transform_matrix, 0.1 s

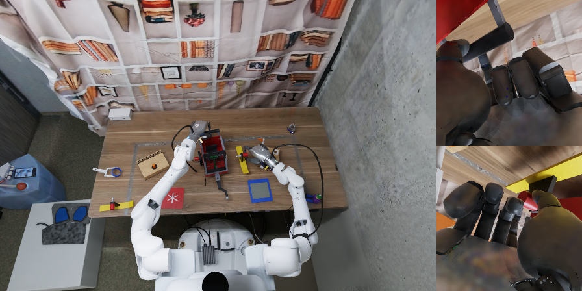R 625 -188 85, 33 44 -83, -91 -9 -41, 20, tips -46 -144 237, -46 -176 237, -11 -127 173, 11 -126 167, 23 -134 140. L 727 21 188, 28 -22 -93, 96 13 26, 16, tips -68 151 218, -69 178 220, -32 149 128, -13 151 125, 2 166 111. Camera -94 9 1419, 51 -2 -86, -4 -100 0
right matrix: 0.260 -0.906 0.333 0.625 -0.892 -0.093 0.443 -0.188 -0.370 -0.412 -0.833 0.085; gripper: 0.020; thumb: -0.046 -0.144 0.237; index: -0.046 -0.176 0.237; middle: -0.011 -0.127 0.173; ring: 0.011 -0.126 0.167; little: 0.023 -0.134 0.140
left matrix: -0.060 0.957 0.284 0.727 0.966 0.127 -0.225 0.021 -0.251 0.261 -0.932 0.188; gripper: 0.016; thumb: -0.068 0.151 0.218; index: -0.069 0.178 0.220; middle: -0.032 0.149 0.128; ring: -0.013 0.151 0.125; little: 0.002 0.166 0.111

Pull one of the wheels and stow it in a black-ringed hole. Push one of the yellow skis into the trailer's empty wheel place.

right matrix: 0.259 -0.914 0.311 0.637 -0.892 -0.103 0.439 -0.172 -0.370 -0.392 -0.843 0.078; gripper: 0.000; index: -0.045 -0.175 0.237
left matrix: -0.059 0.957 0.284 0.727 0.966 0.127 -0.225 0.021 -0.252 0.261 -0.932 0.189; gripper: 0.000
